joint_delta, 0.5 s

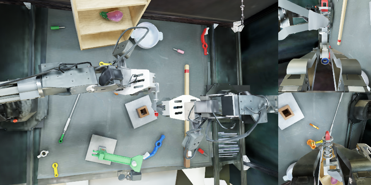R joints 0 0 -12 2 70 -90, -8 0 310, -3 50 -87, -2 87 50, 17. L joints 12 -15 21 -21 26 -68, 47 13 309, 0 -86 -51, -4 50 -86, 18. Camera -4 200 850, 6 -26 -96, -1 -97 26

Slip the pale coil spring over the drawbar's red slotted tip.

R487501502497497496486 L496501500494500499487
